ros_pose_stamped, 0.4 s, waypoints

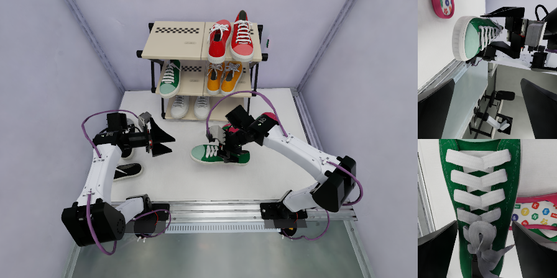R 209 -49 171, 2 57 -82, 100 -9 -3, 72. L 213 173 251, 30 -90 -31, 2 -32 95, 87. Camera -113 16 849, 50 1 -86, -1 -100 -1
right_pose: {position: {x: 0.2094, y: -0.0485, z: 0.1706}, orientation: {x: -0.706, y: -0.641, z: -0.211, w: 0.215}}
right_gripper: {position: 0.0724}
left_pose: {position: {x: 0.2131, y: 0.1728, z: 0.2508}, orientation: {x: 0.804, y: 0.095, z: 0.119, w: 0.575}}
left_gripper: {position: 0.0873}

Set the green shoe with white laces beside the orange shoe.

right_pose: {position: {x: 0.2059, y: -0.0385, z: 0.2022}, orientation: {x: -0.665, y: -0.659, z: -0.245, w: 0.250}}
right_gripper: {position: 0.0317}
left_pose: {position: {x: 0.2040, y: 0.1562, z: 0.2431}, orientation: {x: 0.797, y: 0.070, z: 0.088, w: 0.593}}
left_gripper: {position: 0.0880}
